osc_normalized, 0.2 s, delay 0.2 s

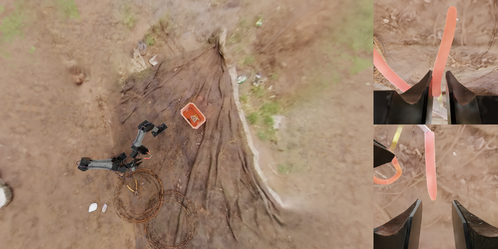R 196 -46 226, 33 84 -43, 83 -48 -29, 31. L 159 59 211, 15 -7 -99, -27 96 -11, 12. Camera 384 466 1497, -16 12 -98, 61 79 0

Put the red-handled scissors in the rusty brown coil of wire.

[0.032, 0.097, -0.017, 0.084, -0.106, 0.018, 0.29, -0.003, -0.001, -0.005, 0.000, 0.000, 0.000, 1.00]
